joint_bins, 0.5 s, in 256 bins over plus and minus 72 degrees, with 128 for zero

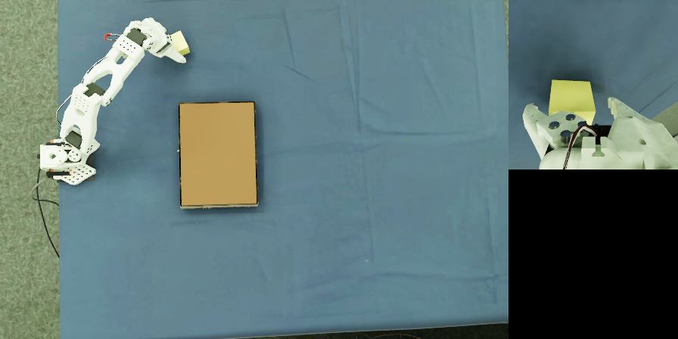R joints -55 41 -31 55 -108, 191 258 22, 24 34 -91, -57 81 15, 70. Camera 334 -131 1209, 3 8 -100, 100 -3 3

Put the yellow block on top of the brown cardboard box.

130 127 130 127 128 50
